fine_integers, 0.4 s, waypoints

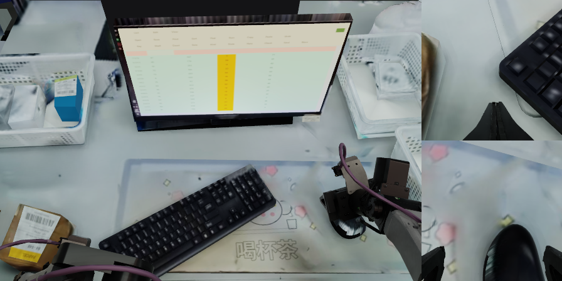R 282 -250 92, 58 16 -80, 27 -96 0, 80. L 150 359 52, 72 -15 -68, -24 -97 -3, 0. Camera -119 77 883, 59 -2 -81, -3 -100 0
28180,-25036,9163,-28736,-3931,-9695,7958,15030,35909,5246,27936,-3547,12338,0

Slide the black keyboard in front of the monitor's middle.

31319,-21463,9323,-30270,-4355,-6899,7116,15027,35918,5244,27944,-3520,12313,0
